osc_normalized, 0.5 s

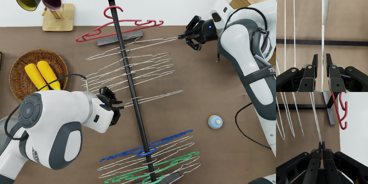R 804 -181 194, 20 61 -77, 97 1 25, 4. L 525 73 215, 10 -43 -90, -97 -24 1, 17. Camera 467 2 874, 16 0 -99, -2 -100 0

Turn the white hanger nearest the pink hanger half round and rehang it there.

[-0.101, -0.654, 0.445, -0.167, -0.020, -0.172, 1.00, -0.139, 0.275, 0.591, -0.009, -0.001, 0.192, 0.60]
